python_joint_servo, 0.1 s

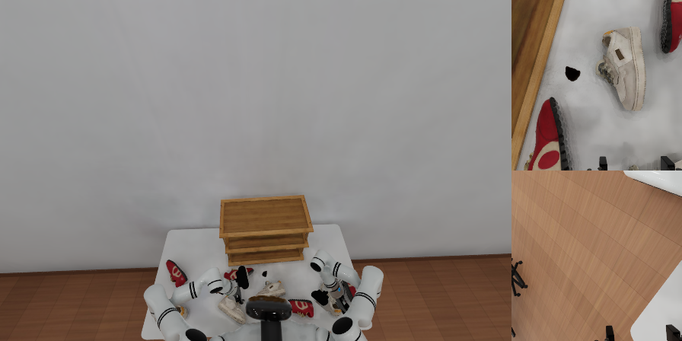R joints 42 78 -140 -88 73 113 -70, 130 -397 148, -50 -45 -74, 63 39 -67, 61. L joints -39 -82 134 115 -57 -73 6, 262 107 127, 12 -26 -96, -98 -20 -7, 61. Camera -85 46 1366, 70 -4 -72, -6 -100 -1
right.servo_j([0.736, 1.366, -2.447, -1.539, 1.281, 1.968, -1.221])
right.gripper.move(0.061)
left.servo_j([-0.683, -1.438, 2.337, 2.002, -0.995, -1.271, 0.105])
left.gripper.move(0.061)

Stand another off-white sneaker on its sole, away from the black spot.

right.servo_j([0.759, 1.345, -2.475, -1.543, 1.309, 1.938, -1.209])
right.gripper.move(0.062)
left.servo_j([-0.900, -1.628, 2.330, 1.746, -1.097, -1.308, 0.083])
left.gripper.move(0.062)
